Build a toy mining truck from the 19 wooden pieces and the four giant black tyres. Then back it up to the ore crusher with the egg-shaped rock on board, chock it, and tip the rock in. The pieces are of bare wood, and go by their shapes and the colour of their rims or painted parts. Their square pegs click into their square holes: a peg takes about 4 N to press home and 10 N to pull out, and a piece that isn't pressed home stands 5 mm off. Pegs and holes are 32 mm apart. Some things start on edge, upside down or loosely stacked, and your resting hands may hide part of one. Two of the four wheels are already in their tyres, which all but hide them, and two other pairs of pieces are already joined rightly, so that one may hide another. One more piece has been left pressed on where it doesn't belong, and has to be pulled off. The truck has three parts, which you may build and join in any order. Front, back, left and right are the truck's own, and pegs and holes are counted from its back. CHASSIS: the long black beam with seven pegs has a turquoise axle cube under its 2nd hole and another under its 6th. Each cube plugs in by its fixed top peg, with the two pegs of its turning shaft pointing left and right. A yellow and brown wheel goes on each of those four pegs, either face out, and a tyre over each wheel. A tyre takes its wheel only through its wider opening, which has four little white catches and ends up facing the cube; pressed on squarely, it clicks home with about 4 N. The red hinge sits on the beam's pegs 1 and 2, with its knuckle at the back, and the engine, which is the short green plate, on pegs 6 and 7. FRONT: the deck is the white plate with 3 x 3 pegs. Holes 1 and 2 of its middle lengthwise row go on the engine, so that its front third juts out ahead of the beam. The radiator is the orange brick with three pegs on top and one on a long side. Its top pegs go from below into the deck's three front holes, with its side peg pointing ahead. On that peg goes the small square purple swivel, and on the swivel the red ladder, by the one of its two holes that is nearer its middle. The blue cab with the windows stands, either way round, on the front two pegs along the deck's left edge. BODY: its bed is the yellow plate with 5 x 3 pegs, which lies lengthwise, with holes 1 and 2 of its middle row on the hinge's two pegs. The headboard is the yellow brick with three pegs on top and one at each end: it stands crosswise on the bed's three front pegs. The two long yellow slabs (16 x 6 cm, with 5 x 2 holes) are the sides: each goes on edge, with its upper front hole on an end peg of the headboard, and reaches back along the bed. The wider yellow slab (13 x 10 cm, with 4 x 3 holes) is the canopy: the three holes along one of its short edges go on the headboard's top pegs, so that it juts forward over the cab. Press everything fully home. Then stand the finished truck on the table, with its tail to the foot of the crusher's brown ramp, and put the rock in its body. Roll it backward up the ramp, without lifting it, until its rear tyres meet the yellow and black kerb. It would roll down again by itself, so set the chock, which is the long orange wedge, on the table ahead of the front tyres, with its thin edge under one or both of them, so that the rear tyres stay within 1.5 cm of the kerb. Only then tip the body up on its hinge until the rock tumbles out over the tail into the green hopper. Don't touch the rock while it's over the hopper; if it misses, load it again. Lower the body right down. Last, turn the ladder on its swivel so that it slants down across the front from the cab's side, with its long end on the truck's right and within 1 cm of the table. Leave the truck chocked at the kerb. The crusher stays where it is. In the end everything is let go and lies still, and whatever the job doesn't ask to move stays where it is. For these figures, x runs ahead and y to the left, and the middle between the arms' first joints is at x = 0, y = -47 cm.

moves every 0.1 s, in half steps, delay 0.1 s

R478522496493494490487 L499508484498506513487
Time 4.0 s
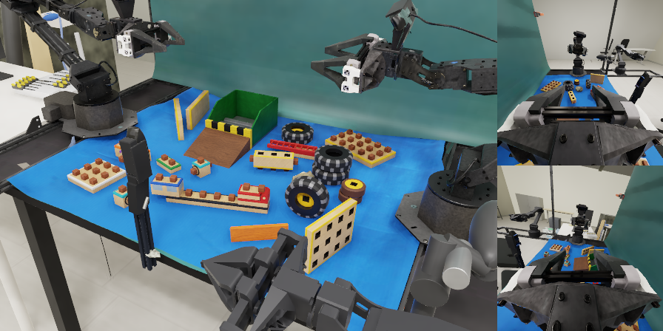C531 R535556452413497549548483586060 L461562493586502449449499414061

R456546492485490477487 L497516468495510526487
R428572488475486464493 L495538441497514547492
R410582485470484457500 L493556423501518560500
R399588484469486453500 L492570417507516567500
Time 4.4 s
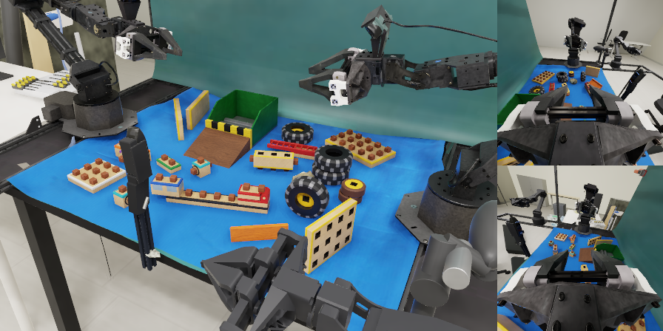C531 R524571450411523540538486591048 L460570486579523443445486418048

R434548490483492472500 L493542443506504542500
R434550490483492472500 L493540448509500537500
R453526497489496484500 L496524459510496520500
R437544492487494477500 L495544443523494520500
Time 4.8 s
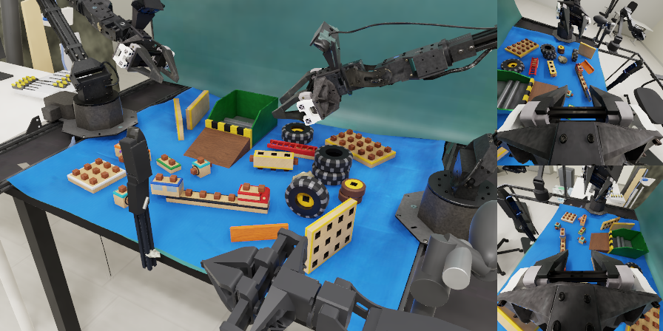C531 R513584448417546531530490595048 L458580477568547443452471418048

R419562489484494467500 L496560430530490524500
R402580486480494460500 L495576420534486517500
R399586484484492459500 L495580422534480509500
R398584487485494465500 L495582422531478493500
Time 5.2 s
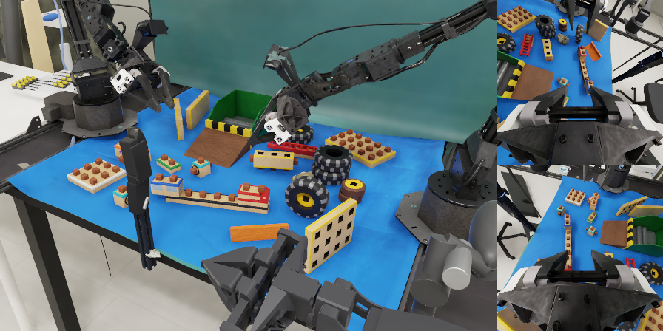C531 R496602445432571520523494597048 L457598464565567464468482407048

R396582487486496467500 L495580422528476481500
R393580486487496471500 L495584420519482465500
R393580486486498473500 L495586420511486455500
R414556490490500482500 L497566436507494460500
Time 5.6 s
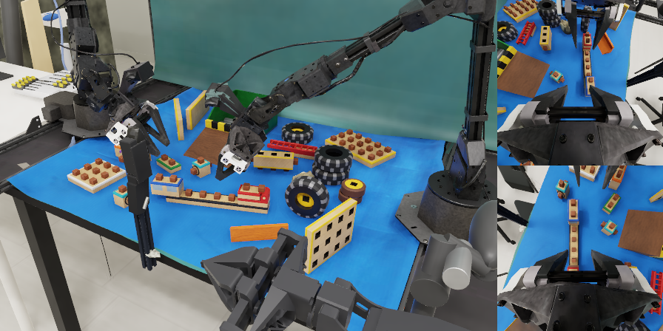C531 R480622442450586512519498598048 L455616452579559482479498402048

R435530492495500489500 L499544454503500470500
R460500498 L505512474499500482500
R475480501 L504494484497500490500
R483470505500502508500 L505492496
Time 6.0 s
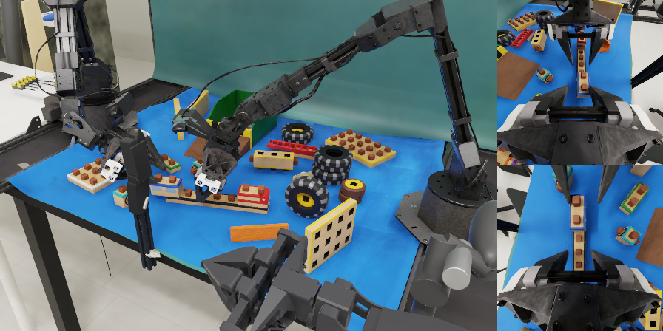C531 R475628441455589510519499598048 L455621447584552482478502403048

R487468504500502508500 L504490501
R487466504500502508500 L505492503
R489470503500502508500 L505492503
R492474502500500506500 L505492503
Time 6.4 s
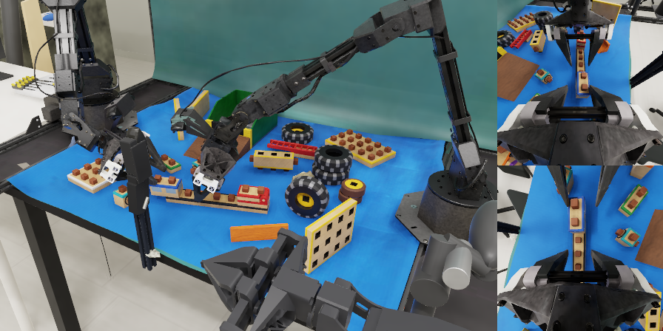C531 R474627442454588510519499598048 L455621447584552482478502402048

R494478502 L505492503
R497486503 L502492501
R499494502 L500494500
R499496502 L500494500
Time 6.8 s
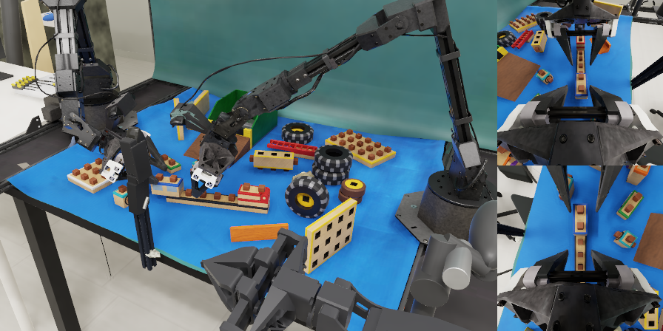C531 R473624441452587510519500598048 L455621447584551483479502402048

L499496498
L499496498
L499496498
hold
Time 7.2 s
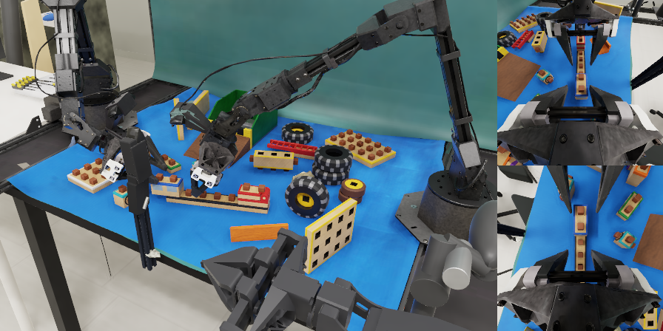C531 R473624442452587510519500598048 L455620447584551483479501402048

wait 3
R492510502 L511506495
R487522504502502501500 L522512489498500499500
R481532508 L532518488
R485544505 L532524488
R488542502 L528522489
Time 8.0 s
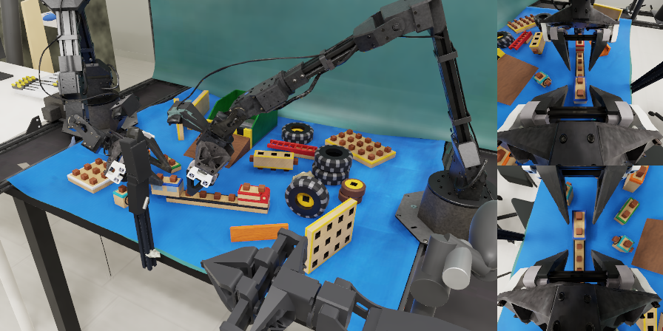C531 R470625443450586511519499598048 L460622445585550482479500402048

R494534500 L518516490
R496532499 L515514493
R496534499 L515514493
R494534500 L517514495
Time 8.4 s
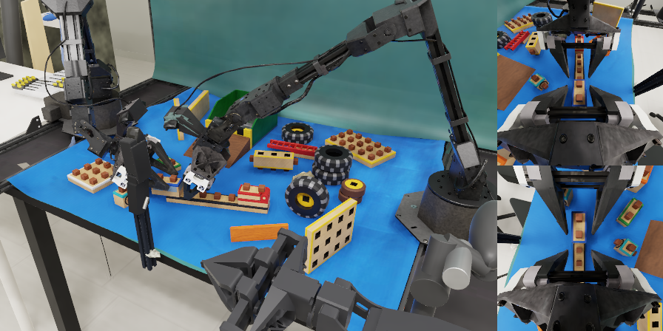C531 R468627443450586511519498598048 L462623444585550482479500402048

R496534499 L520514496
R496534499 L517514495
R498534499 L515514495
R499530498 L511512497
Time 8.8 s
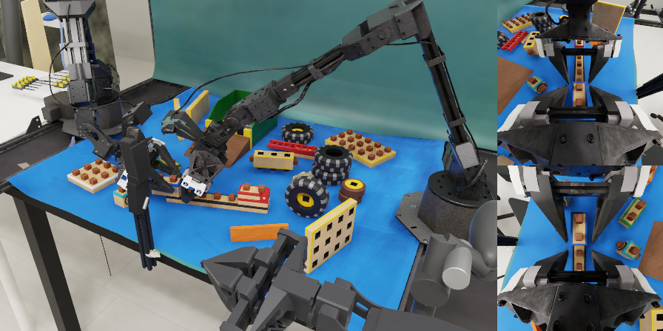C531 R467630443450586511519498598048 L464625444585550482479500402048

R501524498 L508508498
R503522497 L506506498
R503522497 L504506499
R503522497 L504506499
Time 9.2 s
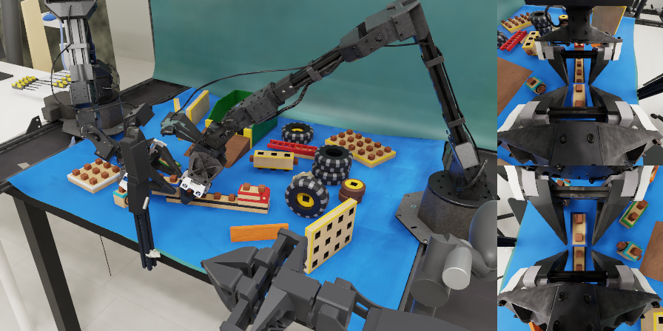C531 R467631443450586511520499598048 L465625444585550482479500402048

R501516498 L504506499
R501510498 L502504499
L499504498
R502504499
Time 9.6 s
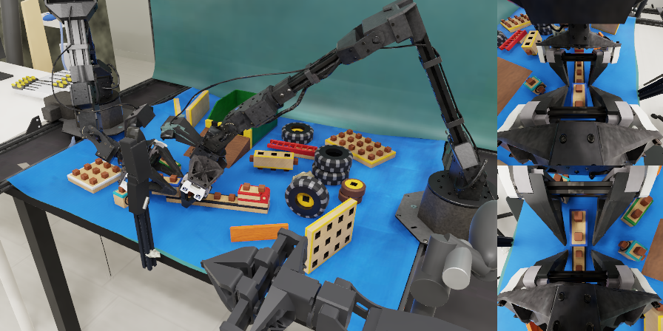C531 R467632443451586511520499598048 L465626444585550482479500402048

hold
hold
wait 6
R502502499500500500460 L500500500500500500460
R502502499500500500460 L500500500500500500460
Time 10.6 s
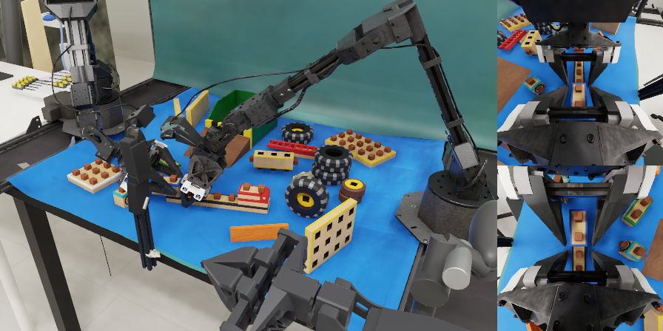C531 R467632443450586511520499598034 L465626444585550482479500402034

R502504501499500498466 L500500500500500500467
R503502503499500498470 L501500502500500500470
R503502503499500498470 L500500500500500500470
R503502503499500498470 L501500502500500500470
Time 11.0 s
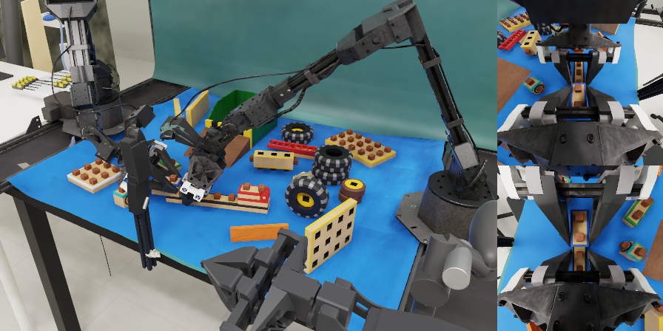C531 R467632443450586511519499598031 L465626443585550482479500402031

hold
hold
hold
hold
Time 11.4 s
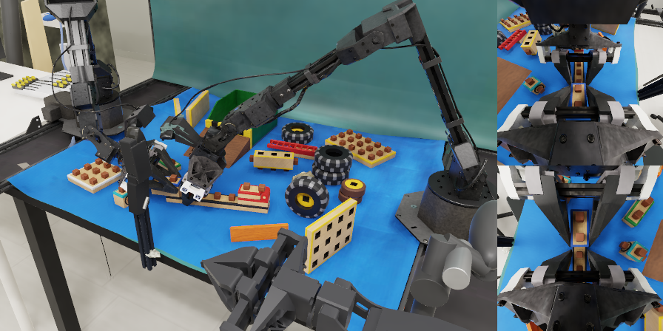C531 R467632443451586511519499598031 L465626443585550482479500402031

R504506501 L500496500
R506508500499500496490 L502494499499500498490
R508512500 L504490499
R512516498498500494490 L506486498499498496490
R511516497498500494490 L504486499
R514520498498500492490 L508484498
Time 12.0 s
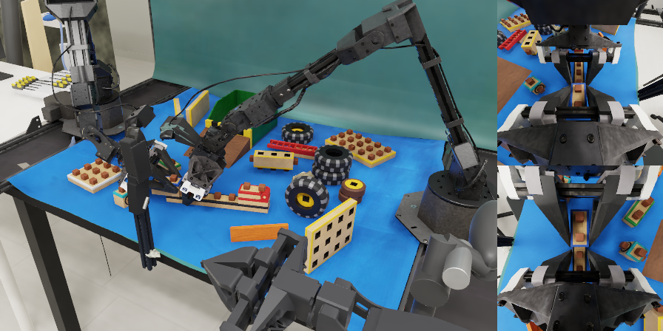C531 R467632443451586511519499598031 L465626444585550482480500402031

R517526495497500490490 L510480497
R517524495498502492490 L507480496
R517524495498500492490 L508480498
R517524493498500492490 L507478496498500499490
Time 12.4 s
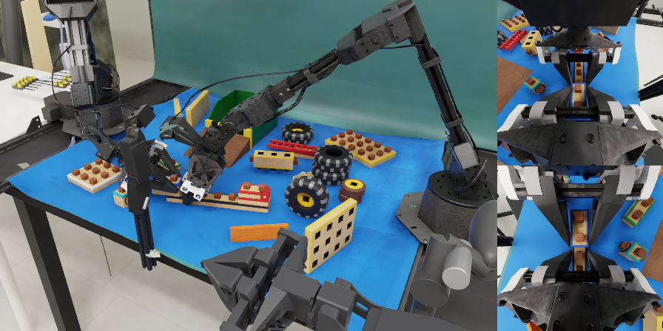C531 R467632443451587510519499598031 L465626444585550482480500402031

R517524495498500492490 L509478495
R517524495498500492490 L510476497496498501490
R517524495498502492490 L509476495496498501490
R517524495498502492490 L507478496
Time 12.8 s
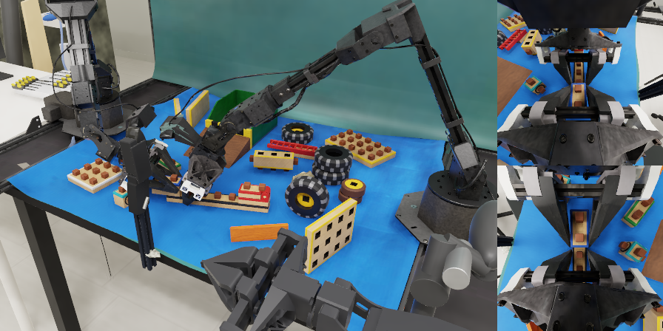C531 R467632443451587510519499598031 L465626444584552483480501402031

R517524495500500492490 L505478496497500497490
R517524493498500492490 L507478496
R517524493498500492490 L507478496
R517524493498500492490 L507478496
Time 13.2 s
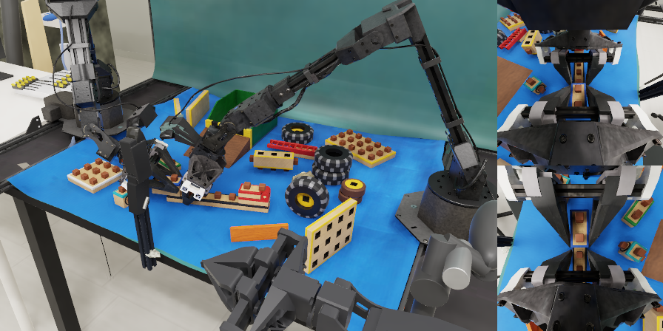C531 R467632444451587511519499598031 L465626444584552483480501402031

R517524493498500492490 L507478496
R517524493500500492490 L507478496
R517524493498500492490 L505478494
R516524491498500492490 L505480494494500495490
R514524492498500492490 L505484494
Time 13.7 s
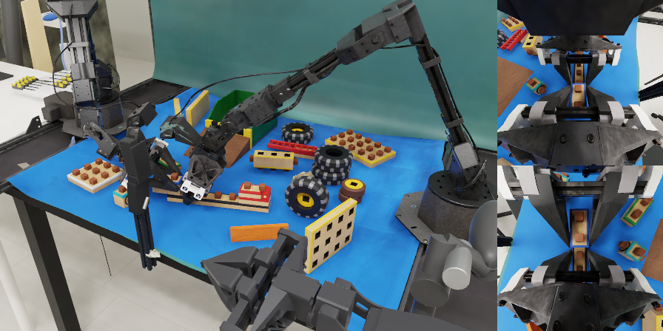C531 R467632444452587511520499598031 L466621443585549482480499402031

R513524494498500494490 L498510499
R515524493498500494490 L494520500
R512524492500498494490 L494520500
R512524492500498494490 L494520502
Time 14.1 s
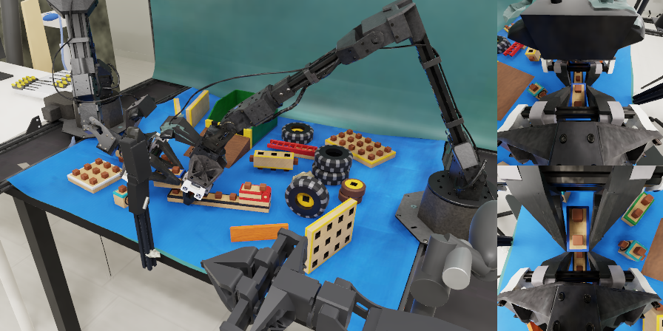C531 R467632444452587510520499598031 L467621443585549481480498402031

R513524494498500494490 L494514502
R513524494498500494490 L496508499
R513524494498500494490 L498504501
R513524494500500494490 L498504501
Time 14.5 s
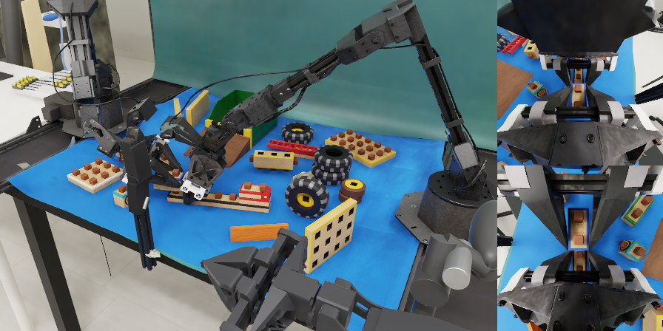C531 R467632444452587510520499598031 L467622443585550482480499402031

R513524494500500494490
R513524494498498494490
R513524494498498494490
R513524494500498494490
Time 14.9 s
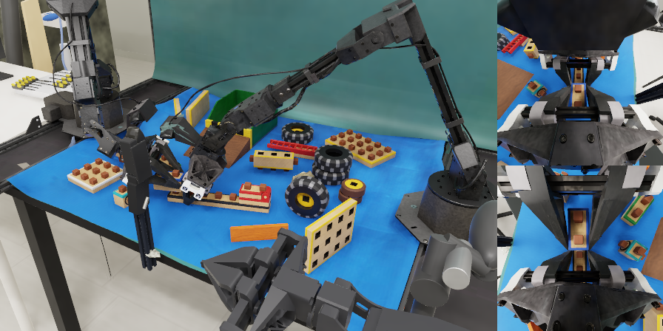C531 R467632444452587510520499598031 L467623443585550482480499402031

R513524494500498494490
R512524492500498494490
R505510494499498498490 L494482500
R495498497501498504490 L488466502502502499490
R495498497 L487466500
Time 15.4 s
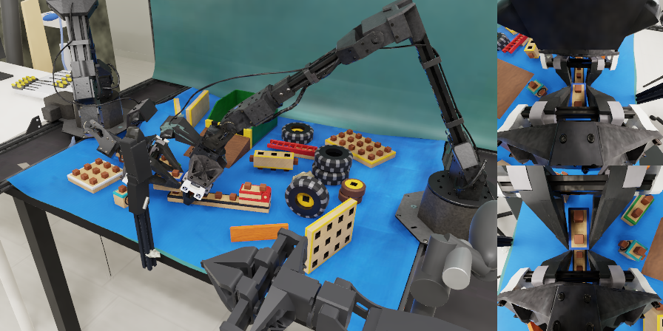C531 R467632444452587510520499598031 L466621443585550482480500402031

R497500497 L493476498
R497500497 L497490503
R497500497 L499490502
R499500496 L499490502
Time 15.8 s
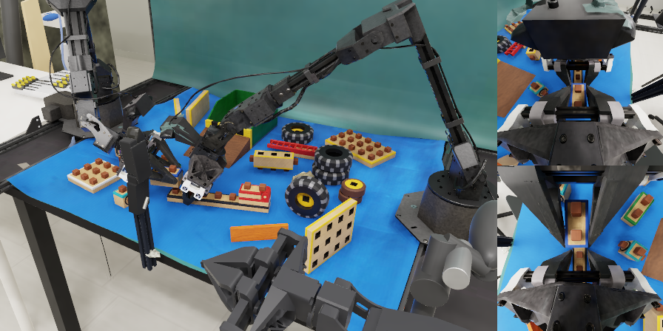C531 R467632444452587510520499598031 L465620443585550482479500402031

R499500496 L498490501
R499502496 L498494501
R501502496
R501500496
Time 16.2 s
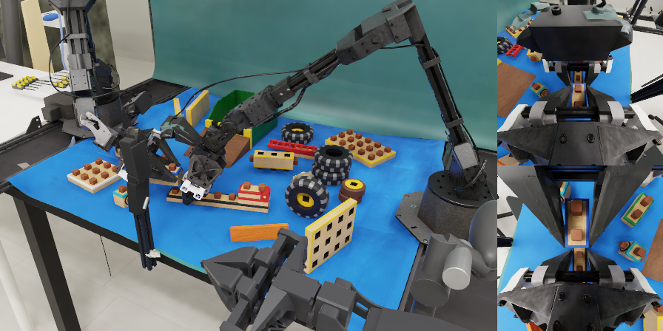C531 R467632444451587511520499598031 L465619443585550482479500402031

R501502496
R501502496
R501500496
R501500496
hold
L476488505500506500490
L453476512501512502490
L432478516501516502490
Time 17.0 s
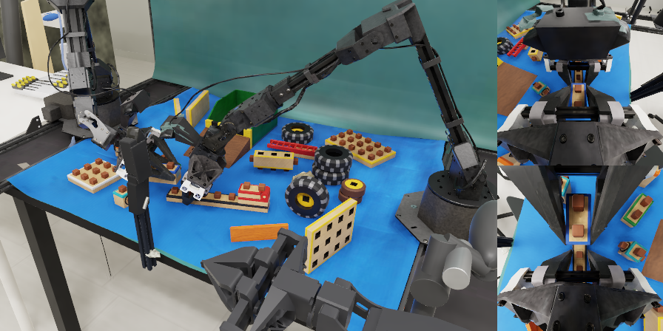C531 R467632444451586511520499598031 L462616444584550479476500403031

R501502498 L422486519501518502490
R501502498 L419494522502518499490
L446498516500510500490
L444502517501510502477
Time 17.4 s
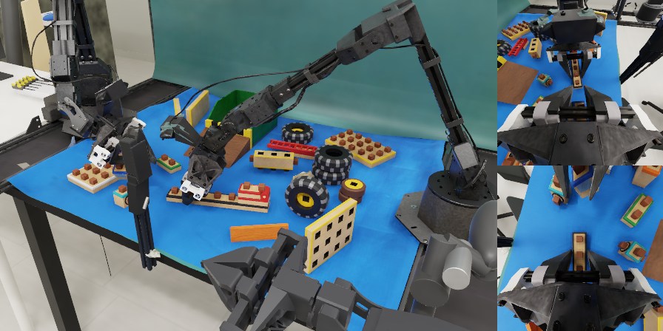C531 R467632444451586511520499598031 L448614447581550470465501406004

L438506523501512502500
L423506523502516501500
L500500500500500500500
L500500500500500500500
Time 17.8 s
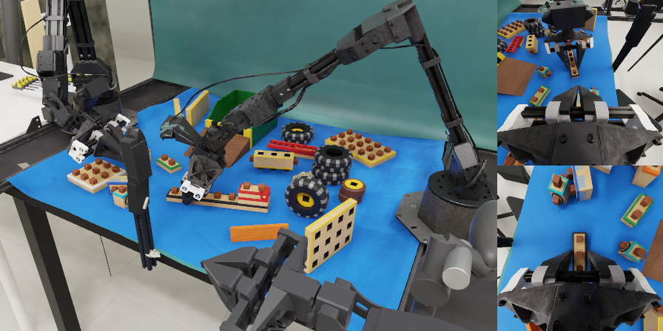C531 R467632444451586511520499598031 L438613449578551464458500409000

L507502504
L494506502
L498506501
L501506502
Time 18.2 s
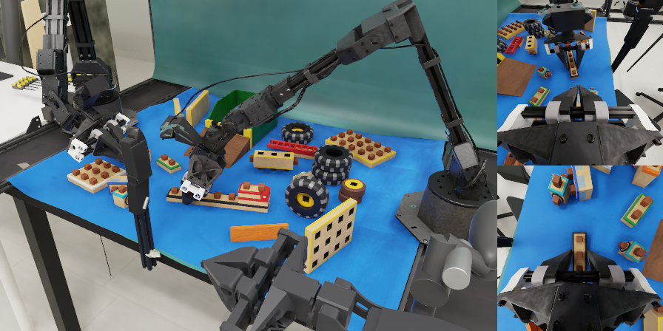C531 R467632444451586511520499598031 L440613449579550465459500409000

L501506502
R501500498500500500517 L501506502
R501500498500500500517 L501506502
R501500498500500500515 L501506502
R502502493 L501506502
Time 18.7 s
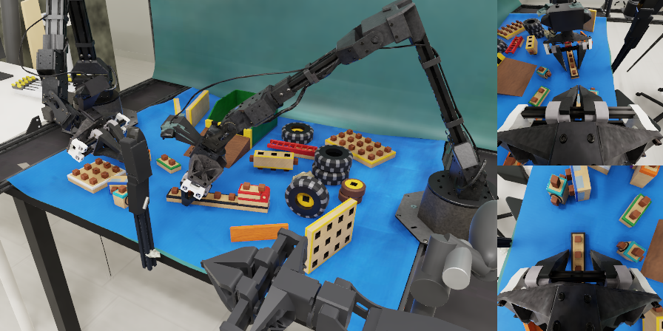C531 R467632445451586511520499598046 L440613449579550465459500409000

R500500492 L500506500
R500500492
R500500492
R500500492
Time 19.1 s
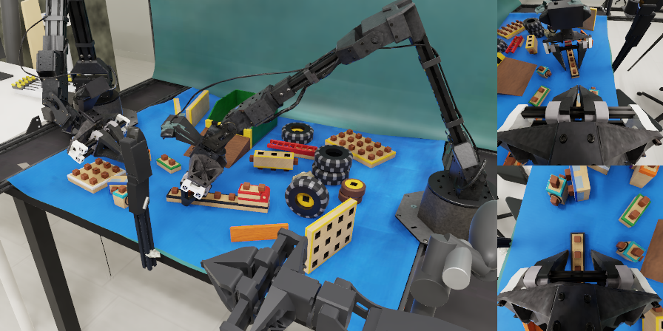C531 R467632445451586511520499598047 L440614449579551465459501409000

R500500492
R508486491
R519472492
R525458494
R521444502
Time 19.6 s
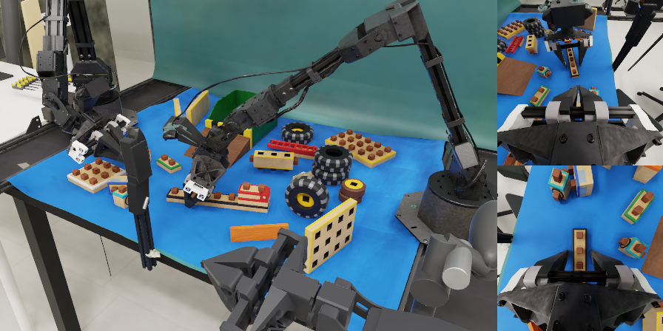C531 R471631442454588510519499598047 L440614449579551465459501409000

R507446508502502506500
R498456513502502508500
R494468514502502506500
R491470513500502508500
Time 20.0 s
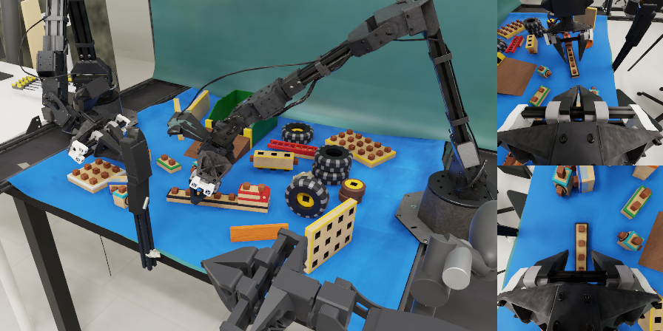C531 R473629441454588510519499598047 L440614449579551465459501409000

R491470513500502508500
R490468516502504508500
R494476514502502506500
R495484512
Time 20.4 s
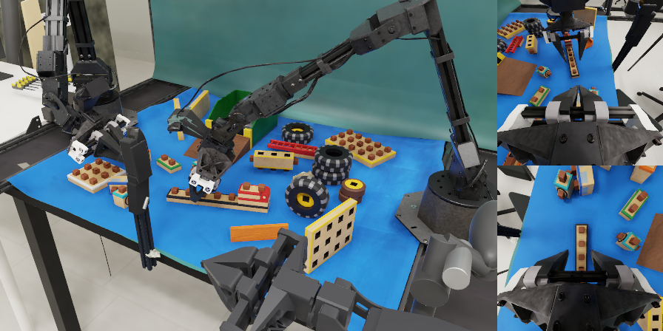C531 R472627442452587510519499598047 L440614449579551465459501409000

R494488508
R495494506
R494494502
R496496501
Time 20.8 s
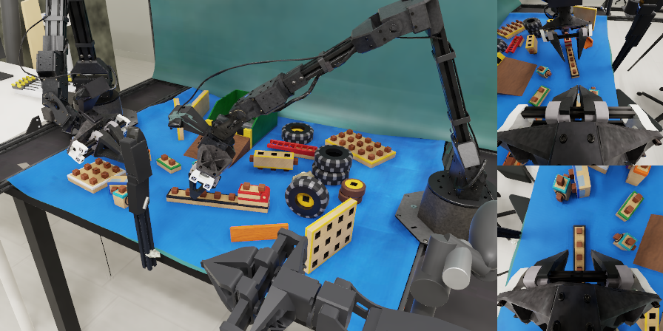C531 R472626443452587510520499598047 L440614449579551465459501409000

R496496501
hold
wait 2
R508490500 L499500496506502513529
R514478498 L496502493514504525529
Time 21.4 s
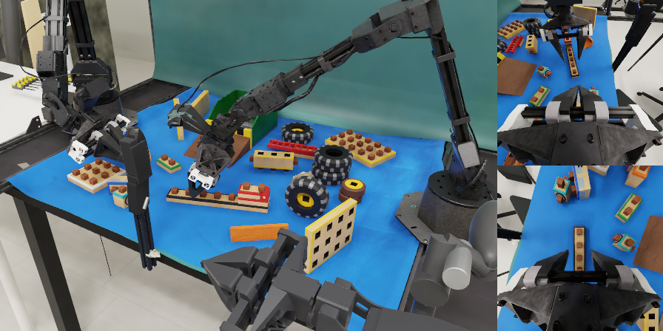C531 R471624443451586511520499598047 L439615450576555466458503410017

R525464494 L497498482518504539521
R539464490 L499494477518502547500
R545464489 L499494475517502549500
R545464489 L496492474515500550500
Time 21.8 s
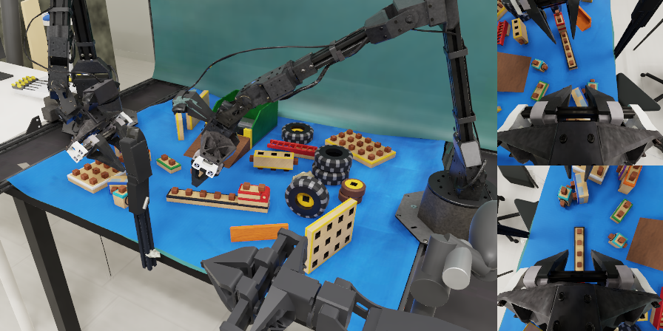C531 R476615442449586511520499598047 L437616448557578475452507412029

R545464489 L494492475517500549500
R545466489 L494492473517500551500
R545466489 L491496469525500563500
R545468489 L490496466531502574500
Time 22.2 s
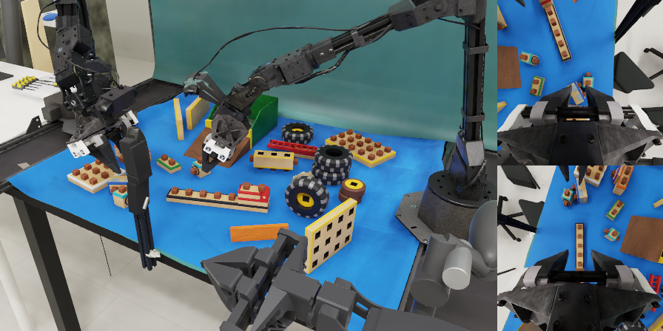C531 R481607441449585511520499598047 L435617445533594487448507415029

R537478491 L492494467526500565500
R529490493 L496492472519498551500
R521504494498500494500 L498490478508500527500
R515512495498500494500 L501490483499500511500
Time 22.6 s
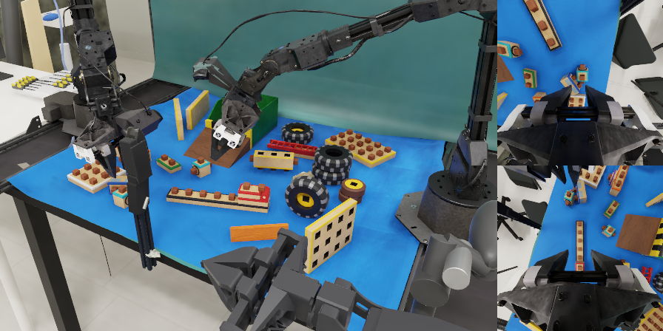C531 R485601440449585511519499598047 L433617443501600504445504416029

R511518497498500494500 L506488484494500502500
R510520497500500494500 L509488487494498500500
R510520497500500494500 L509490489494500500500
R510520497498500494500 L509488489494500500500
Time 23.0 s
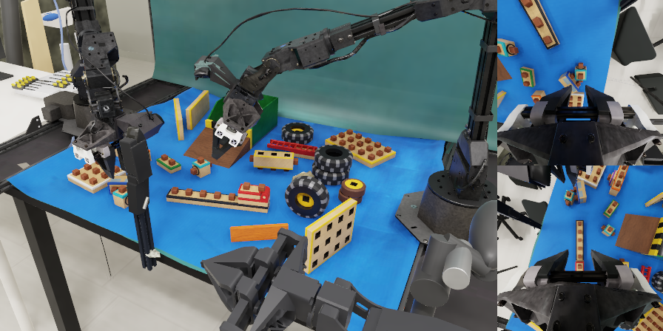C531 R485601440449586511519499598047 L433617442499600504445503416029

R507516496 L510490491
R503512497 L506494492
R502510499 L503496497
R502508499
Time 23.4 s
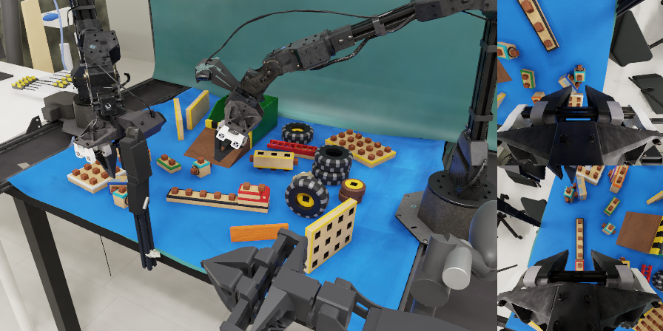C531 R486602440450586511519499598047 L434616441500600502445502416029

R502508499
R500508500
R499504498
hold
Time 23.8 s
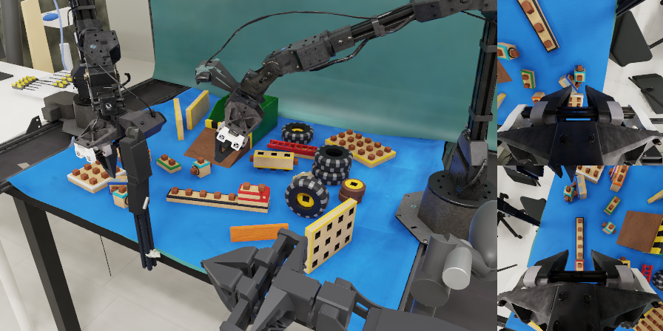C531 R486603440451587510519499598047 L434616441500600502445501416029

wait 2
L499514498
L499528498498500499500
L499536498
L497542505
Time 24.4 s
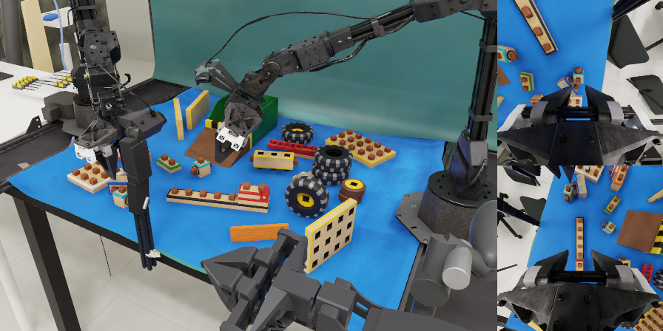C531 R486603440451587510520499598047 L435618439501600498445499416029

L495536510
L495532510
L495532510
L493534511505498503500
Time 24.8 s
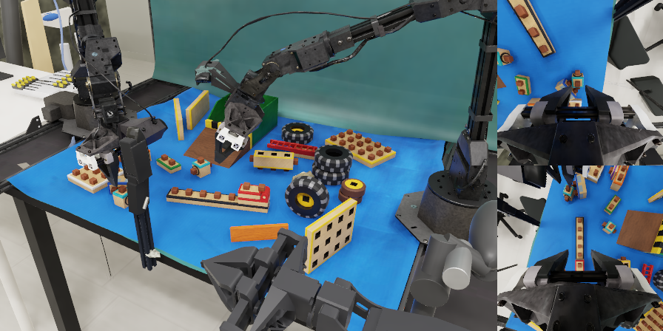C531 R486603440451587510520499598047 L435621439501600498445499416029

L495534510
L493534512
L493528512
L495522512
